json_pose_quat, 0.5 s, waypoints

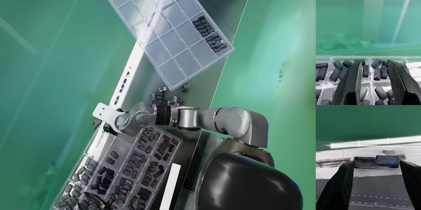R 375 -57 30, 56 2 -83, -7 -99 -7, 53. L 331 188 120, 94 -17 -30, -16 -99 4, 29. Camera 169 2 881, 8 -20 -98, -93 -36 0
{"right": {"position": [0.375, -0.057, 0.030], "rotation": [0.025, -0.954, 0.045, -0.294], "gripper": 0.053}, "left": {"position": [0.331, 0.188, 0.120], "rotation": [0.065, 0.806, -0.052, 0.587], "gripper": 0.029}}

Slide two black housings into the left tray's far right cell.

{"right": {"position": [0.375, -0.060, 0.028], "rotation": [0.021, -0.955, 0.047, -0.293], "gripper": 0.046}, "left": {"position": [0.331, 0.189, 0.120], "gripper": 0.028}}
